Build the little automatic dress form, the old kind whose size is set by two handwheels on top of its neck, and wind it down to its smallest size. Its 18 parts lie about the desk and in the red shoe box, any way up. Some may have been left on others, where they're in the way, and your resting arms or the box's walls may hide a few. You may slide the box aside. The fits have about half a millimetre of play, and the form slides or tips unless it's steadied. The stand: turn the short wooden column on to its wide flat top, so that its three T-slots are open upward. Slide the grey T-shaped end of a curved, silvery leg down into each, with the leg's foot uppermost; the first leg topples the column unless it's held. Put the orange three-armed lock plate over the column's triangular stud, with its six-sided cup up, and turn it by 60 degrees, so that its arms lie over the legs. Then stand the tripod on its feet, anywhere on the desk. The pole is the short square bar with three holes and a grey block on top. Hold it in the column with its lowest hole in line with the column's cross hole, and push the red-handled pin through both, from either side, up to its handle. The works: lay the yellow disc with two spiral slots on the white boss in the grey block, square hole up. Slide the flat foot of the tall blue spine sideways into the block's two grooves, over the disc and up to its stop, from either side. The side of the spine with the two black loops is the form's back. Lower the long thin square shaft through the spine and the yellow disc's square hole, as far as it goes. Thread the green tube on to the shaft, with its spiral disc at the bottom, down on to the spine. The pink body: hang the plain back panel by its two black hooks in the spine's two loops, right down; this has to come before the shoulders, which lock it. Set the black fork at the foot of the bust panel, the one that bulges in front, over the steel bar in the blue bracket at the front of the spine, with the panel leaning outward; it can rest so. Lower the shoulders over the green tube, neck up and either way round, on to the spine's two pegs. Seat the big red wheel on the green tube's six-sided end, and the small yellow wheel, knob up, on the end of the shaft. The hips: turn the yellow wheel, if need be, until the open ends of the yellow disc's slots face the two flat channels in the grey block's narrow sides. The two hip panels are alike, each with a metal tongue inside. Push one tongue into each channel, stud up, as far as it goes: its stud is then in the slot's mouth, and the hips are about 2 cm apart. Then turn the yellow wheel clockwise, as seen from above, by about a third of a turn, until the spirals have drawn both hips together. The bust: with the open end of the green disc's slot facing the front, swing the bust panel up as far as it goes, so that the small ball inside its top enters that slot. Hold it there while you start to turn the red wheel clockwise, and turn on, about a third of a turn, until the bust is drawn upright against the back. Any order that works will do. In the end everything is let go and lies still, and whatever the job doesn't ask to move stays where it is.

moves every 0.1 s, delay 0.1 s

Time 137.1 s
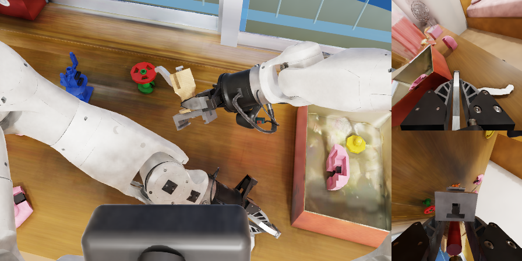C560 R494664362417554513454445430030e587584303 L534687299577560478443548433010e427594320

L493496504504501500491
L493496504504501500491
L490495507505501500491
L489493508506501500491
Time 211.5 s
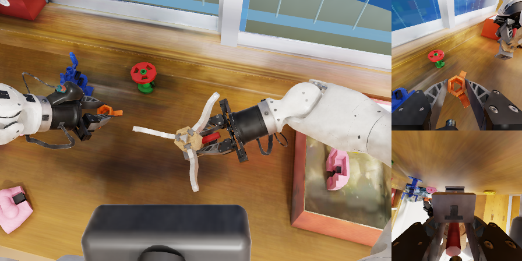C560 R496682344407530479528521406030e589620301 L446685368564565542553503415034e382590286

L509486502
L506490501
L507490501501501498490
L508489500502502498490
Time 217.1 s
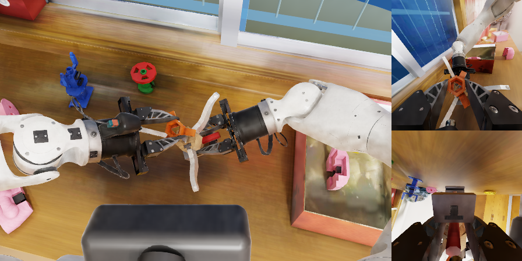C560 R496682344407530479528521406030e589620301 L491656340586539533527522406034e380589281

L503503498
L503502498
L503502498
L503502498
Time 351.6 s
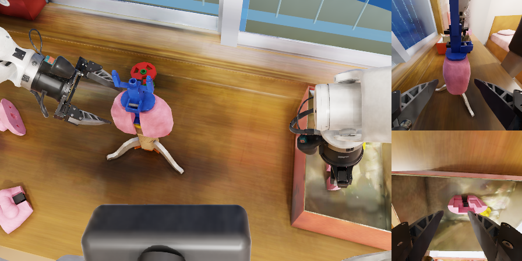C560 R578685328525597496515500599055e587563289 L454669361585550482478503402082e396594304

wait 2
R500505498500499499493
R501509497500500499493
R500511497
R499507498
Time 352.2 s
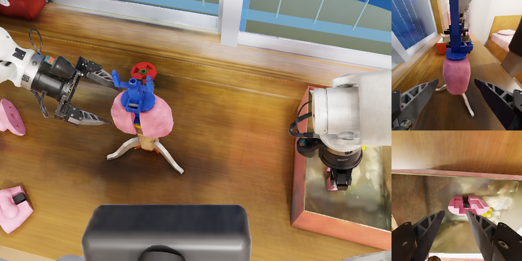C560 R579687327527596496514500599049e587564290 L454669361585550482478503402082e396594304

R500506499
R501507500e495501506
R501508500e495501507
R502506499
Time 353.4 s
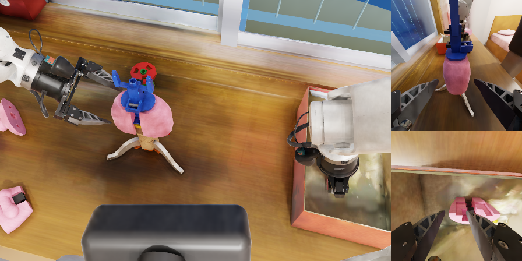C560 R580694326527596496514500599049e587567294 L454669361585550482478503402082e396594304

R500503501
R500504500e496500504
R501504500e496500504
R502504500
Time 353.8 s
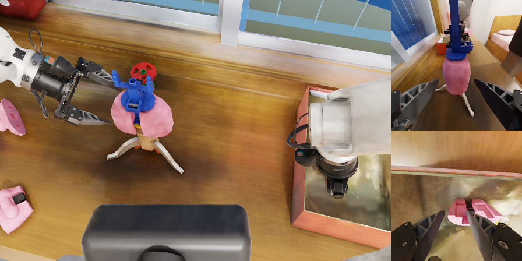C560 R580696326527596496515500599049e586568295 L454669361585550482478503402082e396594304

R501504500
R501504500
R500502501
hold
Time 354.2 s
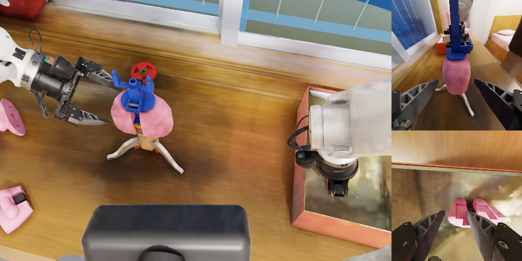C560 R581697326528596496515500599049e586569296 L454669361585550482478503402082e396594304

R499500501500500501460
R499500501500500501460
R500500501500500500465
R500500500500500500472
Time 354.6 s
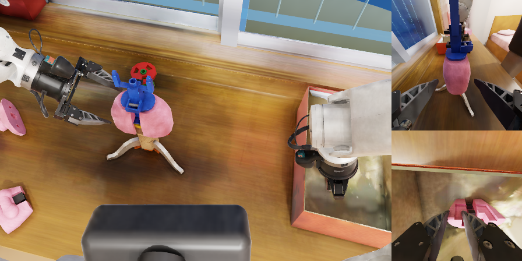C560 R580698326527596495515501599029e586569296 L454669361585550482478503402082e396594304

R500500500500500500472
R500499500500500500472
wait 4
R500493501
R500486501
R498471505501496500490
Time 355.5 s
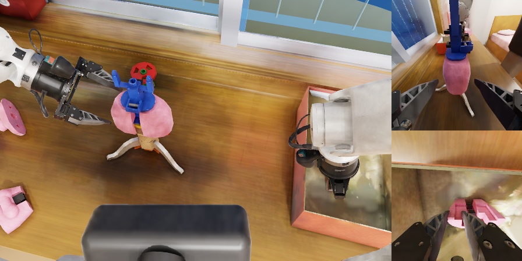C560 R580696326527596495515501599029e585567294 L454669361585550482478503402082e396594304

R496460508501493500490
R493451515501489499490
R491448518501486499490
R486448521502484500490
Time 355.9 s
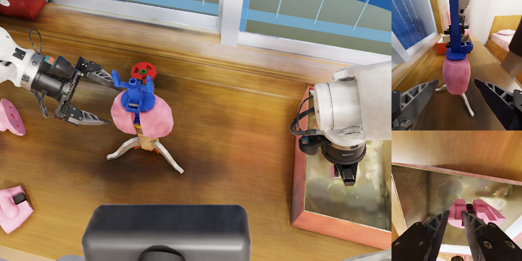C560 R578679329527596498502502600029e581556288 L454669361585550482478503402082e396594304

R483450521501483500490
R476453522501482499490
R471455524502482499490
R465460523502482500490
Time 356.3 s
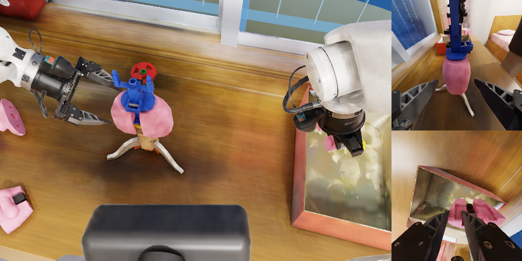C560 R570660337527596504477502597029e574546280 L454669361585550482478503402082e396594304

R462463523501482500490
R471476516501488500490
R482487511502493500490
R487493506500495500490
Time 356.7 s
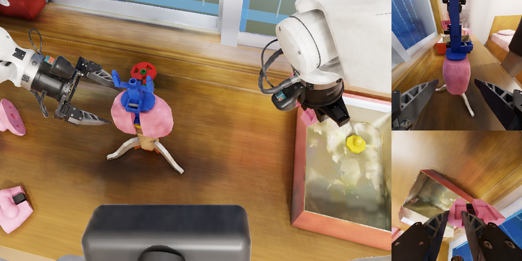C560 R558648344526596511458501591029e568542278 L454669361585550482478503402082e396594304

R487493506500495500490
R487494506500496500490
R487494506500496500490
R487494506500495500490
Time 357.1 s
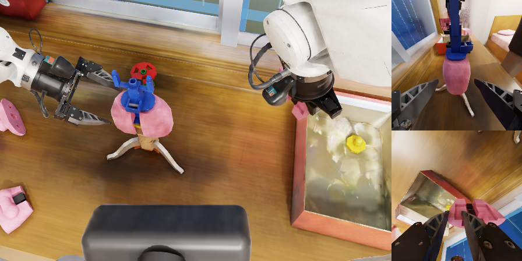C560 R553645346525596513452501588029e566542279 L454669361585550482478503402082e396594304

R489495504500496500490
R488496504500496500490
R486496505500496500490
R485496505500496500490
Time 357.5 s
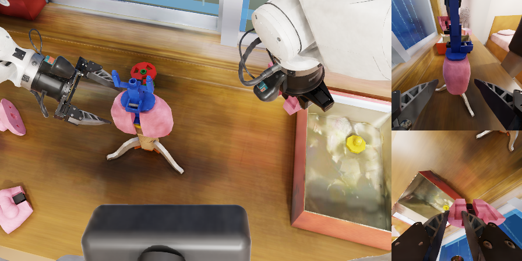C560 R548643348525596514447501585029e564541279 L454669361585550482478503402082e396594304

R485496505500495501490
R486496505500495501490
R486496505500496500490
R486496505500496500490
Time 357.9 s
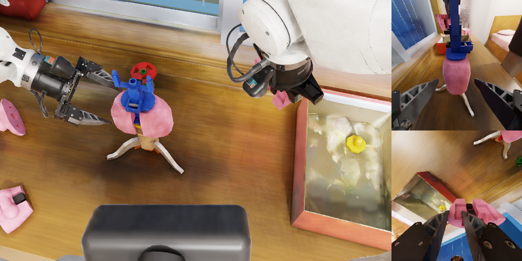C560 R543641350523596516442501581029e562541280 L454669361585550482478503402082e396594304

R487497504500496500490
R487498504500496500490
R486498504500496500490
R485498504500496500490
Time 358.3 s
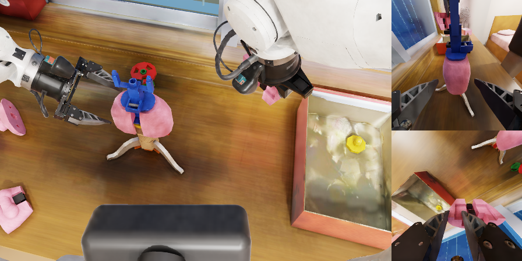C560 R538640352523596517437501578029e560541282 L454669361585550482478503402082e396594304

R485498504500496500490
R485498504499496500490
R485498505499496500490
R484499505500496501490
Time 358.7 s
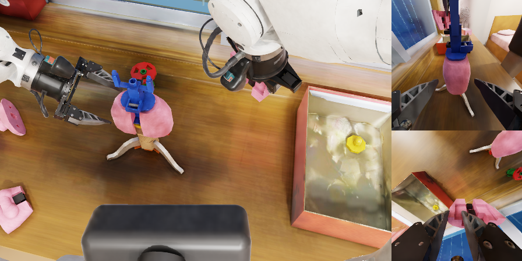C560 R533638354522596518433502574029e557541283 L454669361585550482478503402082e396594304

R487499503500497501490
R486499503500497500490
R485499504500496500490
R484500504500496500490
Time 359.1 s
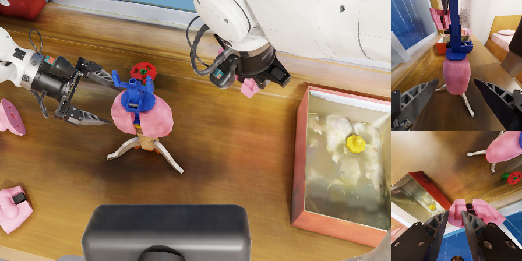C560 R527638355521596519429501571029e554542285 L454669361585550482478503402082e396594304

R485500504500496500490
R484500504500496501490
R485499504500496501490
R485499504500496500490
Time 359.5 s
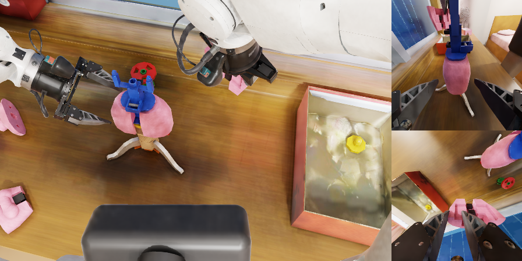C560 R521637357520596520426501567029e551542287 L454669361585550482478503402082e396594304

R487500504
R486501503499497500490
R485501503499497500490
R484501503500497500490
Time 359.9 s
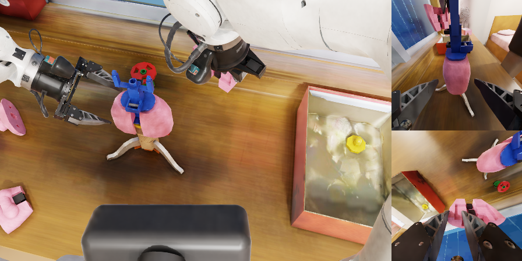C560 R516637359519596521423502564029e548543289 L454669361585550482478503402082e396594304

R484501503500496501490
R484501503500496501490
R484501504500497500490
R483501504500496500490
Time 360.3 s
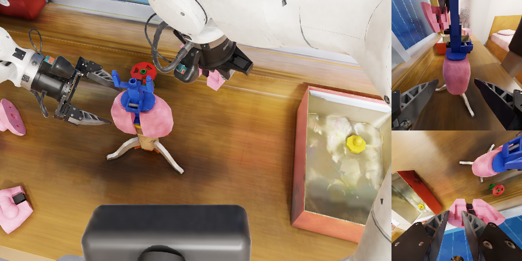C560 R511637360518596522420501560029e545544290 L454669361585550482478502402082e396594304

R486501503500497500490
R487501503500497500490
R486502503499497500490
R484502503500497501490
